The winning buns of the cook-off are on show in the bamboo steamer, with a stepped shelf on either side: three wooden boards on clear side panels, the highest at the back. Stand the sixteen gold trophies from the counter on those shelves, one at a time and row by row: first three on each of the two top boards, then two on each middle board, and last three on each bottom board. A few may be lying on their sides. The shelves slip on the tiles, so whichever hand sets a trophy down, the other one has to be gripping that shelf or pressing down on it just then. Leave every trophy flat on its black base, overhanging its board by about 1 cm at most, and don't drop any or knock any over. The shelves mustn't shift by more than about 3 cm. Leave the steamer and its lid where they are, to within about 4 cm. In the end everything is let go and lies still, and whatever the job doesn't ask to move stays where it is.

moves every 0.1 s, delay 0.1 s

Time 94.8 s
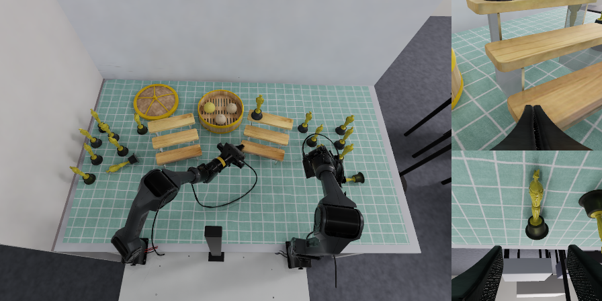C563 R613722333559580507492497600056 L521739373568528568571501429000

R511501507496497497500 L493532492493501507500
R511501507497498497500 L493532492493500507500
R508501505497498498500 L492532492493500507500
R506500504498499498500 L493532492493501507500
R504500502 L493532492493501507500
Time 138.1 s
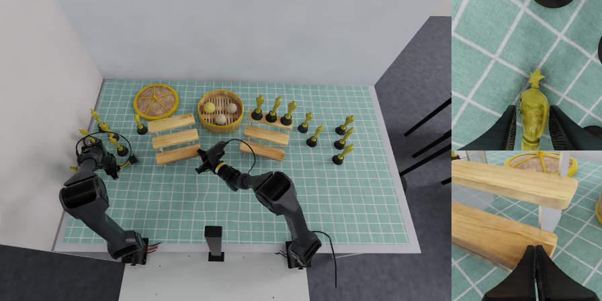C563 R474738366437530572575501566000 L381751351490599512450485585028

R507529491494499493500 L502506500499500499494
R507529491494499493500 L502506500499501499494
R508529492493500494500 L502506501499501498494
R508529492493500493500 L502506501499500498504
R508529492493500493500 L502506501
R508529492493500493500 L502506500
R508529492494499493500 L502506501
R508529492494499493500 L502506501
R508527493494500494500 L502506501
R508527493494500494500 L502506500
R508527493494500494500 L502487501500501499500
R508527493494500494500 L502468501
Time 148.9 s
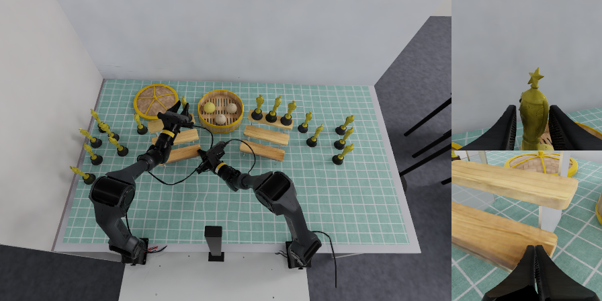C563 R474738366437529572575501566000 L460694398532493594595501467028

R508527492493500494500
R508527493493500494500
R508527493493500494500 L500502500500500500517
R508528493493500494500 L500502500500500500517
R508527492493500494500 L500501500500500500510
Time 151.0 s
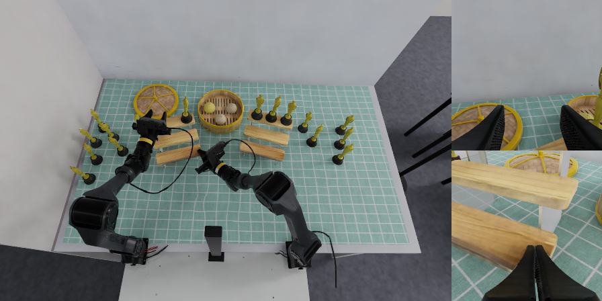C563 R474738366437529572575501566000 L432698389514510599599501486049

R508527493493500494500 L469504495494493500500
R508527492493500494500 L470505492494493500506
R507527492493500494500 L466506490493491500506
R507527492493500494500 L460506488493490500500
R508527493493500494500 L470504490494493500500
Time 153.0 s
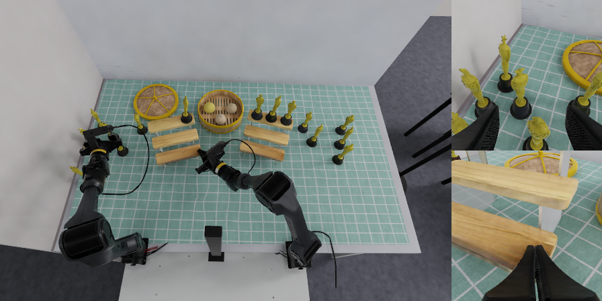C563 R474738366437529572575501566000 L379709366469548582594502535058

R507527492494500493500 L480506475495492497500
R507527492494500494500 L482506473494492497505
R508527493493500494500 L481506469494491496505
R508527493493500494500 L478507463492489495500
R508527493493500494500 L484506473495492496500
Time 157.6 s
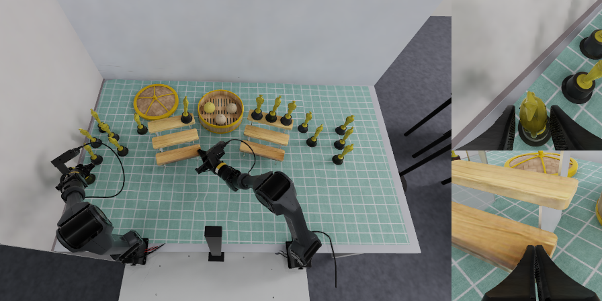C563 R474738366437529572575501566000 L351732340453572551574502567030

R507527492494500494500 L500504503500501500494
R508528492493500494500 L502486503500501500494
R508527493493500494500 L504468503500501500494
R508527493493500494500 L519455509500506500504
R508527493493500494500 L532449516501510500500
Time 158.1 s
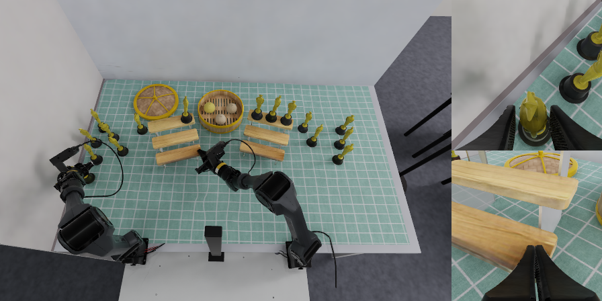C563 R474738366437529572575501566000 L354723341455572552577501564030

R508527493493500494500 L540460517500513500500
R508527493493500494500 L541471516500513500500
R507527492493500494500 L540477515500513500500
R507527492494500494500 L539478516500513500500
R507527492494500494500 L539477517501513501500
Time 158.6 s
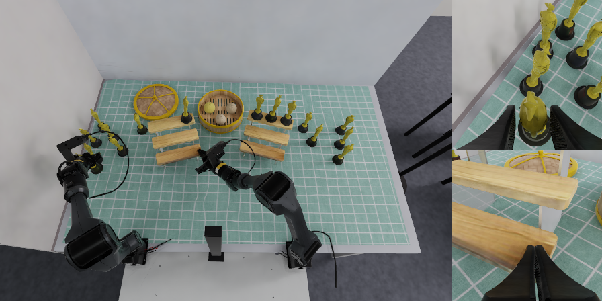C563 R474738366437529572575501566000 L369713346464573558586501551030

R508527493493500494500 L539477518501513501500
R508527493493500494500 L538477520501513501500
R508527493493500494500 L536478521501513500500
R508527493493500494500 L535478522501513500500
R508527493493500494500 L535480524500513501500
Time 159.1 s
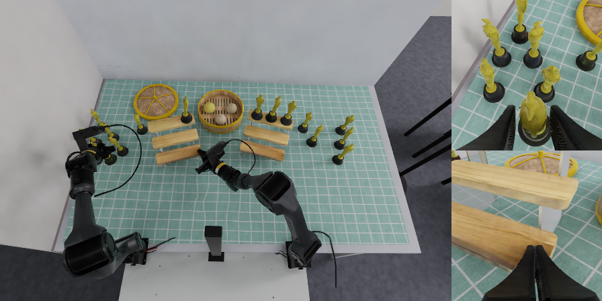C563 R474738366437529572575501566000 L384704354475572565594501534030

R507527492493500494500 L536482526500513500500
R507527492494500494500 L535485527499512500500
R508527493494500494500 L535488527499512500500
R508527493493500494500 L535489526499512500500
R508527493493500494500 L535489526499512500500
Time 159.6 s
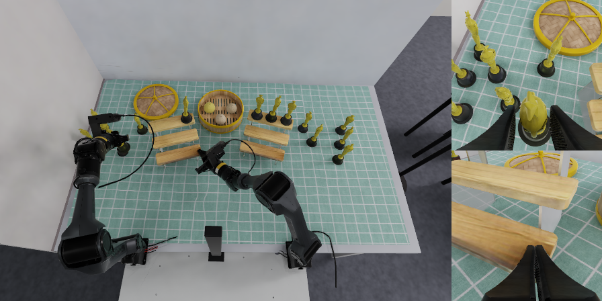C563 R474738366437529572575501566000 L401696365489572569599501515030

R508528493493500494500 L536490525499511500500
R508527493493500494500 L539490525499512501500
R508527492493500494500 L539491524500512500500
R507527492493500494500 L539492522500511500500
R507527492493500494500 L540493521499511501500
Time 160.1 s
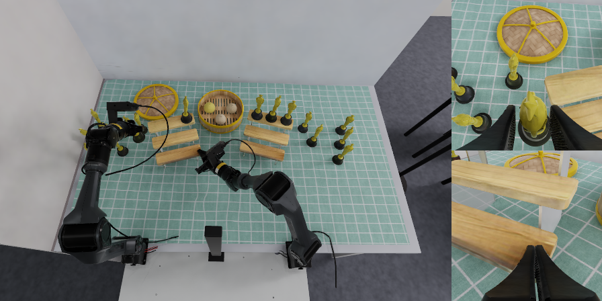C563 R474738366437529572575501566000 L416692374500572570600501499030

R508527493493500494500 L542493521499511500500
R508527493493500494500 L542494520499511501500
R508527493493500494500 L542495520500510501500
R508527492494500494500 L542496519500510501500
R507527492494500494500 L537501521500508500500
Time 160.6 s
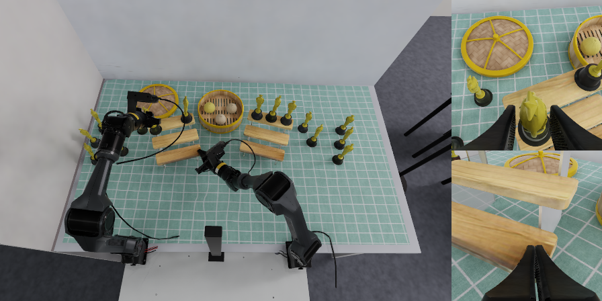C563 R474738366437529572575501566000 L432689380510572569599501484030

R508527492493500494500 L530504523499506500500
R508527493493500494500 L524506522499505500500
R508527493493500494500 L519506517499504501500
R508528493493500494500 L512506515
R508527493493500494500 L508506514
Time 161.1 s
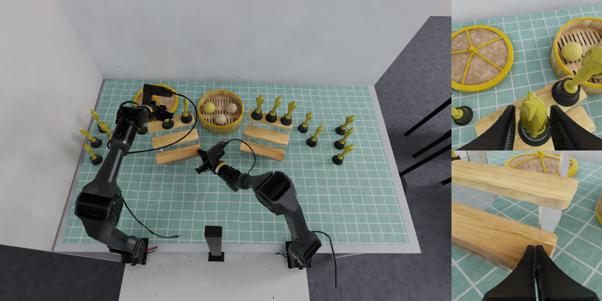C563 R474738366437529572575501566000 L441691388514573567598501478030

R508527492493500494500 L505507513
R507527492493500494500 L504507512
R507527492493500494500 L504505512501500500500
R508527493493500494500 L503504512
R508527493493500494500 L503503512
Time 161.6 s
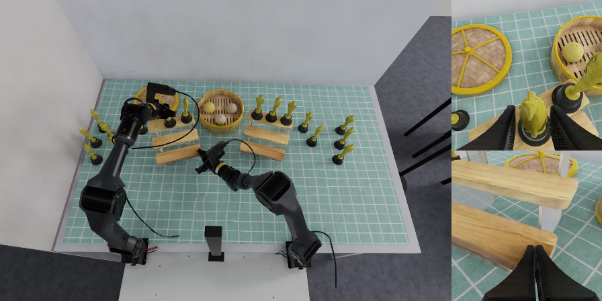C563 R474738366437529572575501566000 L442694391514574566598501478030

R508527493494500494500 L503502512
R507527492494500494500 L503501510
R508527492493500494500 L502499507
R508527493493500494500 L502498505
R508527493493500494500 L502498505
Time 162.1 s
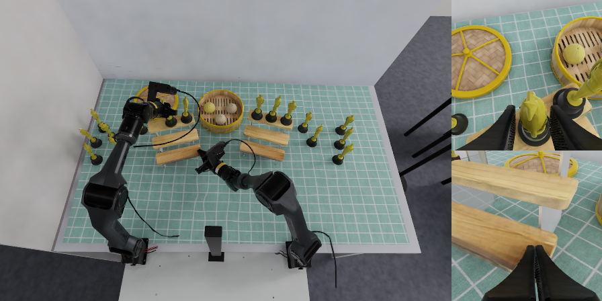C563 R474738366437529572575501566000 L442695393514574566598501478030

R508527493493500494500 L502498505
R508527493493500494500 L502498505
R508527492493500494500 L502498505
R507527492494500494500 L502498505
R507527492494500494500 L501499504
R508527493493500494500 L501500503
R508527493493500494500 L501500503
R508527493493500494500 L501500503
R508527493493500494500 L501500503
R508527492493500494500 L501500502
R508527492493500494500 L501500502
R507527492493500494500 L501500503
R508527493493500494500 L501500503
R508527493493500494500 L501500502
R508527493494500494500 L501500502
R507527492494500494500 L501500503
R507527492493500494500 L501500503
R508527493493500494500 L501500502
R508527493493500494500 L501500502
R508528493493500494500 L501500503
R508528493493500494500 L501500503
R508527493493500494500 L500503502
R507527492493500494500 L499506502
R507527492493500493500 L499507502
R507527492494500494500 L499508501
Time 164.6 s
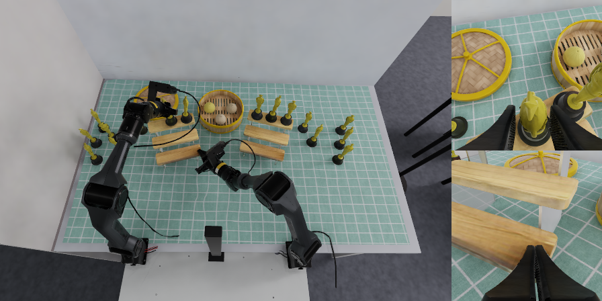C563 R474738366437529572575501566000 L442696394514573567598501478030

R508527493494500494500 L499508500
R508526493494500494500 L499507499
R508527493493500494500 L500505499
R508527493493500494500 L499506498
R508528493493500494500 L500500500
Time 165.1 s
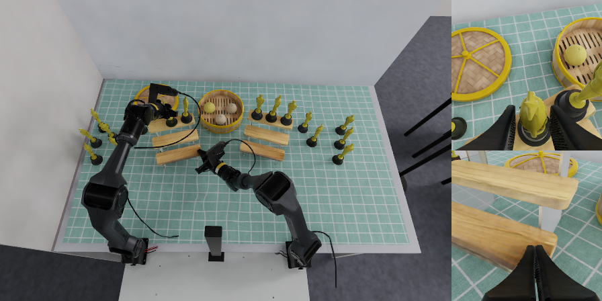C563 R474738366437529572575501566000 L442697394514572568597502478030

R508527493493500494500
R508527493493500494500
R507527492493500494500
R507527492493500494500
R507527492494500494500
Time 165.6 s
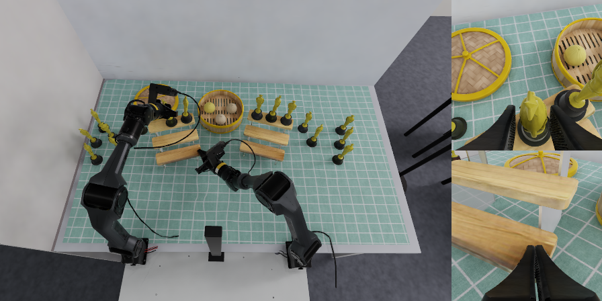C563 R474738366437529572575501566000 L442697394514572568597502478030

R508527493494500494500 L500502500500500500517
R508527493493500494500 L500501500500500500517
R508527493493500494500 L500501500500500500510
R508527493493500494500
R508528493493500494500
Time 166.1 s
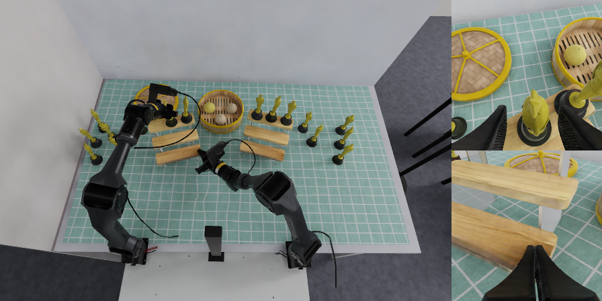C563 R474738366437529572575501566000 L442697393514573567597502478045

R508527493493500494500
R508527492493500494500 L497492487
R507528492493500494500 L495484473
R507527492494500494500 L485485465501498500507
R508527493493500494500 L476487462501496500507
R508527493493500494500 L477493471501495500500
R508528493493500494500 L474503480501494500506
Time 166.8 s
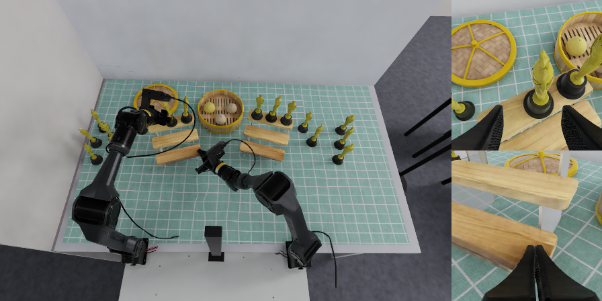C563 R474738366437529572575501566000 L436694382512573568598502481051

R508527492493500494500 L469511486501492500506
R508527492493500494500 L464517488501491500500
R508527493493500494500 L473511491501493500500
R508528493493500494500 L473510490502493500505
R508527492493500494500 L471511488502492500505
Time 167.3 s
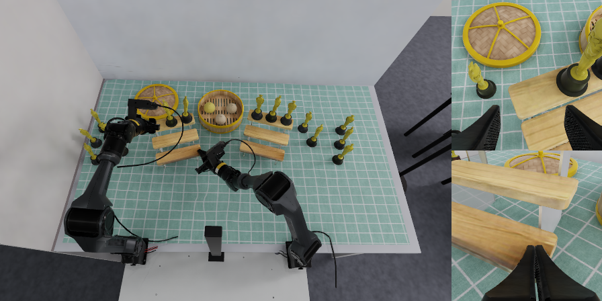C563 R474738366437529572575501566000 L424700378505574568600502491058

R507527492493499493500 L466515485502491500500
R507527492493500493500 L474511489502493500500
R507527492494500494500 L474511488502493500500
R507526492494500494500 L471511487502491500500
R508526493494500494500 L466515485502490500500
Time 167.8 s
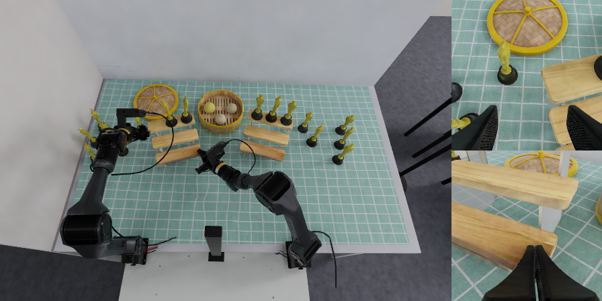C563 R474738366437529572575501566000 L412707373497574568600501503061

R508527493493500494500 L474510489502492500500
R508527493493500494500 L473510489502492501505
R508527493493500494500 L471510488502491500505
R508527493493500494500 L468511487502490500500
R508527493493500494500 L472509488502491501500
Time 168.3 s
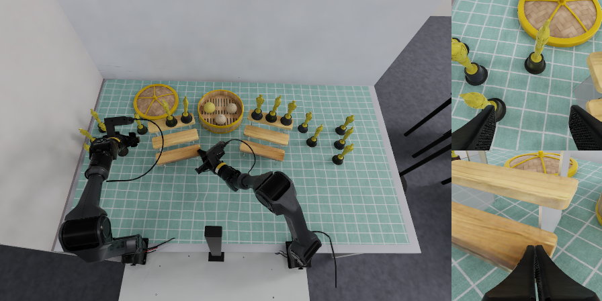C563 R474738366437529572575501566000 L399714368488574567599501516065

R508527492493500494500 L478506490502493501500
R507527492494500494500 L481503492502494501500
R507527492494500494500 L483502493502495501500
R508527493493500494500 L485502494502496501500
R508527493493500494500 L488501495502496501500
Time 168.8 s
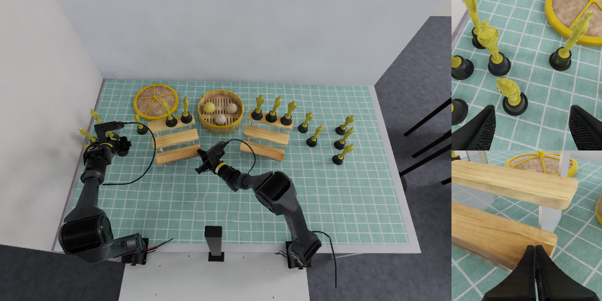C563 R474738366437529572575501566000 L391717365482573566597501525065

R508527493493500494500 L491500496501497501500
R508527493493500494500 L492500496
R508527493493500494500 L491501496501497500500
R507527492493500494500 L491502495
R507527492493500494500 L494501497
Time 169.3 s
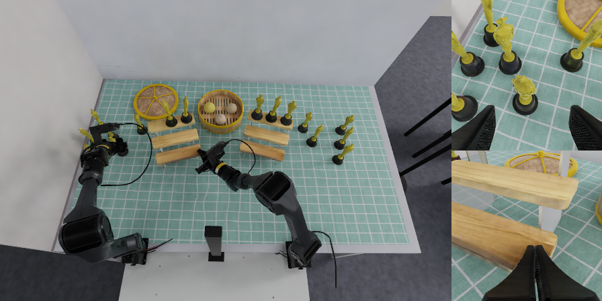C563 R474738366437529572575501566000 L387718364480573566596501529065

R507527492494500494500 L497500498
R508527493494500494500
R508527493493500494500
R508527493493500494500
R508527493493500494500
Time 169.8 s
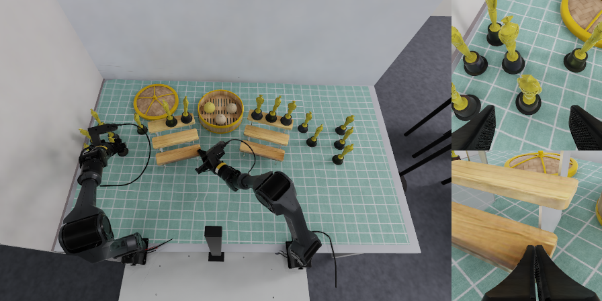C563 R474738366437529572575501566000 L386718363480573566596501529065

R508527493493500494500
R508527493493500494500
R507527492493500494500
R507527492494500494500
R507527492494500494500
R508527493493500494500
R508527493493500494500
R508527493493500494500
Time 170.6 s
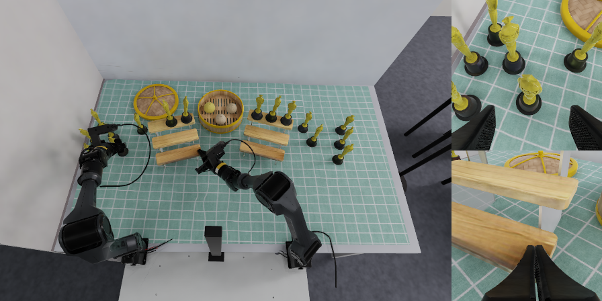C563 R474738366437529572575501566000 L386718363479572566596501529065

R508527493493500494500 L497511509
R508527493493500494500 L494522518
R508527492493500494500 L491531524
R507527492493500494500 L491535526
R507527492494500494500 L492531524499500500494
R508527493494500494500 L492526524500499500494
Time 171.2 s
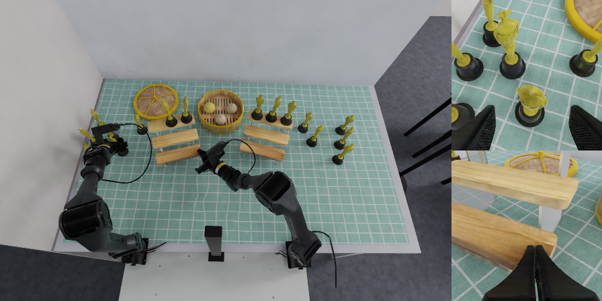C563 R474738366437529572575501566000 L384728370479573566596501529063

R508527493493500494500 L494516517500500500488
R508527493493500494500 L496509511500500501488
R508527493493500494500 L498504506500500501488
R508527493493500494500 L499503505500500500488
R508527492493500494500 L499503504500500500488
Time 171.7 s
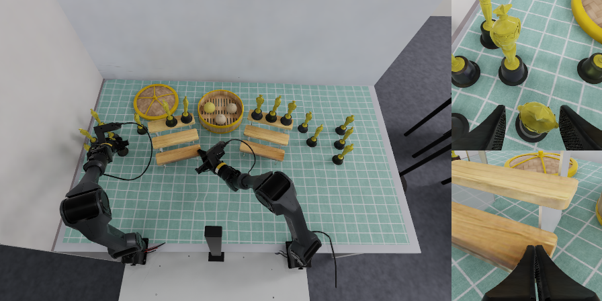C563 R474738366437529572575501566000 L382732374478572566595501530040

R507527492493500494500 L500503504500501500488
R507527492493500494500 L500503504500500500488
R508527493493500494500 L500504504499500500488
R508527493493500494500 L500504503499500500488
R508527493494500494500 L500504503499500500494
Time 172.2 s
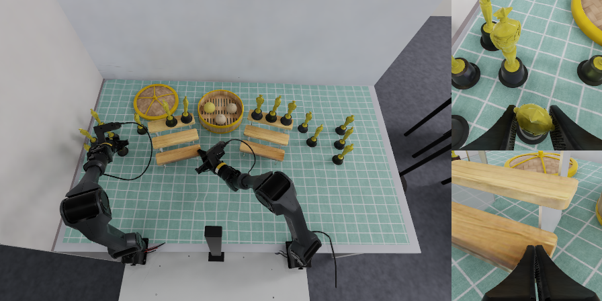C563 R474738366437529572575501566000 L382732374478572566595501530028

R508527492494500494500 L502485503499501500494
R508527492493500494500 L504466503499501500494
R508527493493500494500 L515449505499504500504
R508528493493500494500 L525438506500507500500
R508527493493500494500 L538439507499510500500
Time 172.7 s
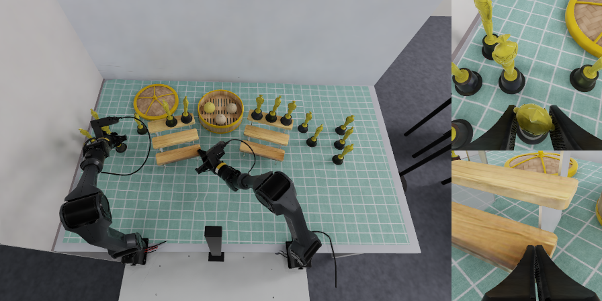C563 R474738366437529572575501566000 L386716376481572567596501526028

R508527492493500494500 L545443506499512501500
R507527492493500494500 L553451505499514500500
R507527492493500493500 L557456504499515501500
R508527493493500494500 L554465503498514501500
R508527493493500494500 L549473502498513501500
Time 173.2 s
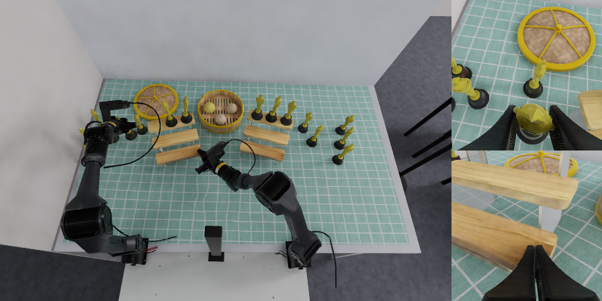C563 R474738366437529572575501566000 L408697379495572569600500507028

R508526493494500494500 L543479502499512501500
R508527493494500494500 L530486501499508501500
R508527493493500494500 L530489506500508501500
R508527493493500494500 L530492509499508501500
R508527492493500494500 L530494512499508501500
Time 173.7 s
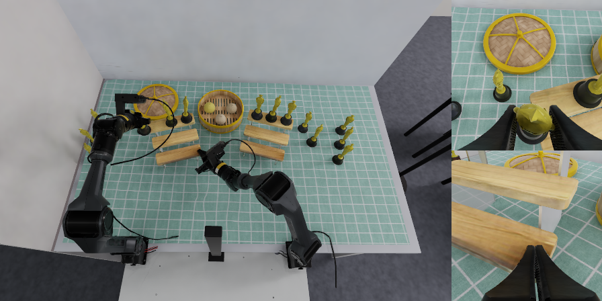C563 R474738366437529572575501566000 L420691380503571570600500495028

R507527492493500494500 L525498511498506501500
R507527492493500494500 L515504512498504501500
R508527493493500494500 L508508513
R508527493493500494500 L504510514
R508527493493500494500 L503509513
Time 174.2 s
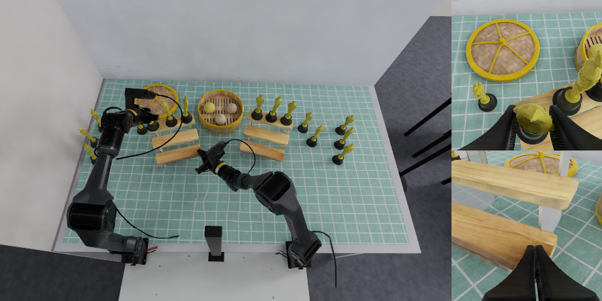C563 R474738366437529572575501566000 L426692384506572569600500491028

R508527493494500494500 L503506512
R507527493494500494500 L503504512
R507527492493500494500 L503503512
R508527493493500494500 L503504512
R508527493493500494500 L503503510
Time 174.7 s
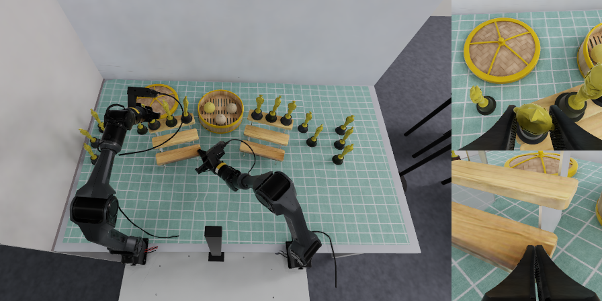C563 R474738366437529572575501566000 L426694387506573568600500491028

R508527493493500494500 L503502508
R508527492493500494500 L503501506
R508527492493500494500 L503501505
R507527492494500494500 L503501504
R508527492493500494500 L503501504
R508527493493500494500 L503501504
R508527493493500494500 L503501504
R508527493493500494500 L503501504
R508527492493500494500 L503501504
R508527492493500494500 L503501504
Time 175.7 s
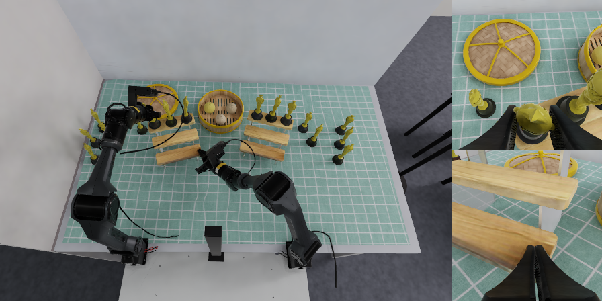C563 R474738366437529572575501566000 L426694388506572569600500490028

R508527493493500494500 L502501503
R508527493493500494500
R508527492493500494500
R507527492494499494500
R507527492494499494500
R507527492493500493500 L499503500
R507527492493500493500 L498506500
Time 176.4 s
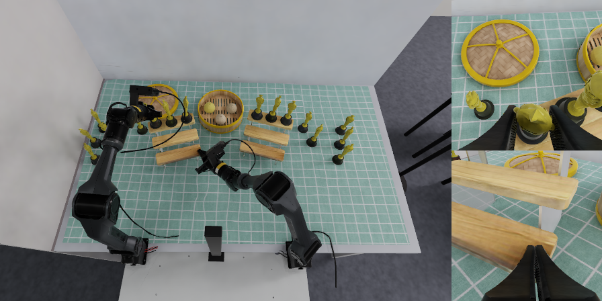C563 R474738366437529572575501566000 L427694389507572569599501490028

R507527492493500494500 L498507499
R508526493494500494500 L498509498
R508526493494500494500 L498509497
R508527493493500494500 L498509496
R508527493493500494500 L498508496
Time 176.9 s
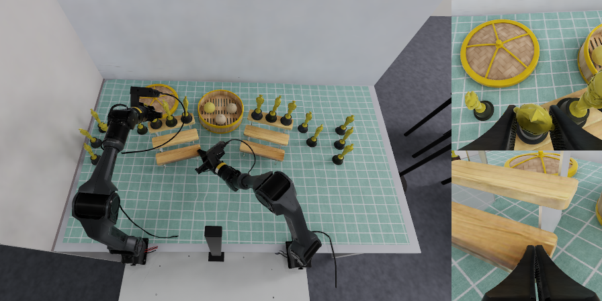C563 R474738366437529572575501566000 L427697389507572569599501490028

R508527493493500494500 L500500500
R508527493493500494500 L500500500500500500500
R508527492493500494500
R507527492494500494500
R507527492494500494500
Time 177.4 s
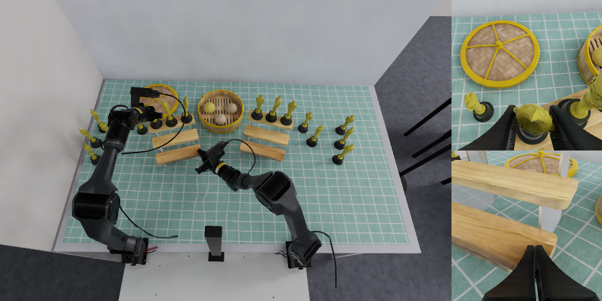C563 R474738366437529572575501566000 L427696390507571570599501490028

R508528493493500494500 L500501499499500500517
R508527493493500494500 L500501499500500500517
R508527493493500494500 L500501499500500500511
R508527492493500494500
R508527493493500494500 L500502498
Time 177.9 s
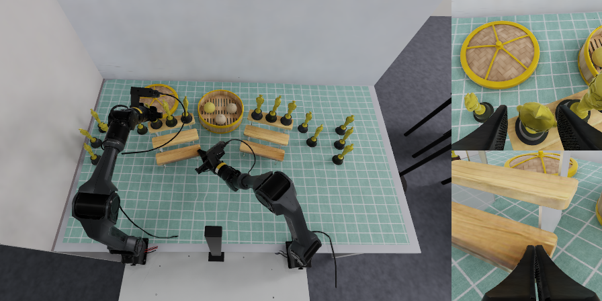C563 R474738366437529572575501566000 L427696390507571570599501490044

R508527493493500494500 L500502498
R508527493493500494500 L500502498
R507527492494500494500 L499493485
R507527492494499494500 L498485472
R508527492493500494500 L489484463499498500506
R508527493493500494500 L480486460499495500506
R507528492493500494500 L481494470498495500500
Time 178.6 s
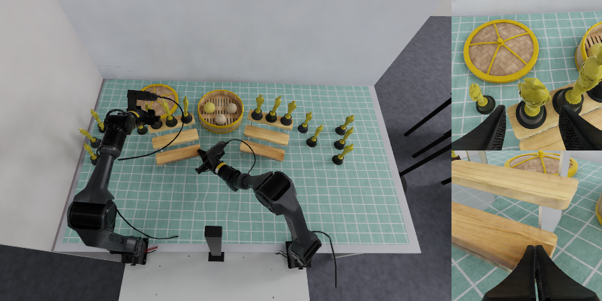C563 R474738366437529572575501566000 L425692381506571571600501490049

R507527492493500494500 L472504478498493500506
R507527492493500494500 L465512483498491500506
R508528493493500494500 L458516484499489500500
R508527493493500494500 L471510489500492500500
R508527493493500494500 L471509489501492500505
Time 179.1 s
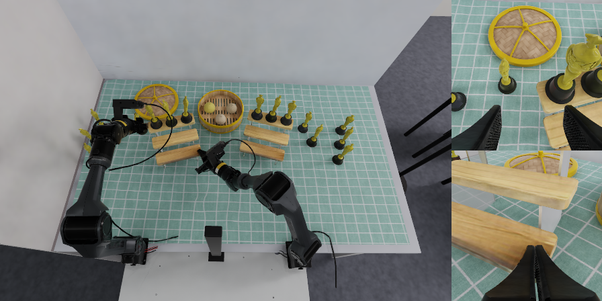C563 R474738366437529572575501566000 L412696375497573569600501502054

R508527493493500493500 L468510487501490500505
R508527493494500494500 L461513484501488500500
R508527493494500494500 L472509488501491500500
R507526493494500494500 L472509487501491500505
R508527492493500494500 L468511486501490499505
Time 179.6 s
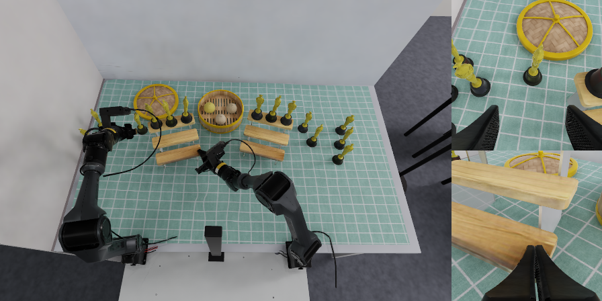C563 R474738366437529572575501566000 L401701371490572568599502513061

R508527493493500494500 L461514483500488499500
R508527493493500494500 L471510487500491500500
R508528492493500494500 L473510487501491499500
R508527492493500494500 L470511485501490499500
R507527492493500494500 L463514483501488500500
